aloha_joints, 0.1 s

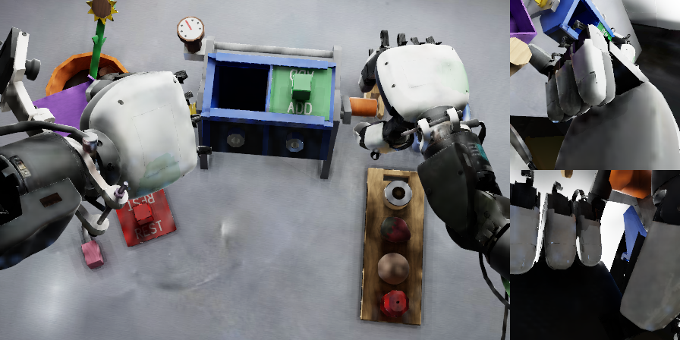R joints -33 -75 77 52 30 -94, 553 -79 79, 11 76 -64, -98 -1 -18, 38, tips 44 105 69, 46 42 75, 27 74 5, 40 74 -9, 51 73 -27. L joints -20 -47 45 4 58 101, 413 183 259, -19 14 -97, 56 -80 -22, 21, tips 36 -96 68, 35 -48 70, 12 -75 5, 24 -76 -10, 38 -78 -26. Camera 229 24 890, 27 3 -96, 11 -99 0
[-0.348, -0.829, 0.779, 0.070, 1.007, 1.772, 0.22, 0.036, -0.096, 0.068, 0.035, -0.048, 0.070, 0.012, -0.075, 0.005, 0.024, -0.076, -0.010, 0.038, -0.078, -0.026, -0.578, -1.317, 1.346, 0.906, 0.521, -1.642, 0.39, 0.044, 0.105, 0.069, 0.046, 0.042, 0.075, 0.027, 0.074, 0.005, 0.040, 0.074, -0.009, 0.051, 0.073, -0.027]

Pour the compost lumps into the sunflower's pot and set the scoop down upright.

[-0.080, -0.763, 0.408, 0.572, 0.806, 1.338, 0.00, 0.036, -0.096, 0.068, 0.035, -0.048, 0.070, 0.012, -0.075, 0.005, 0.024, -0.076, -0.010, 0.038, -0.078, -0.026, -0.578, -1.317, 1.346, 0.906, 0.521, -1.642, 0.45, 0.044, 0.104, 0.069, 0.046, 0.043, 0.075, 0.027, 0.074, 0.005, 0.040, 0.074, -0.009, 0.051, 0.073, -0.027]
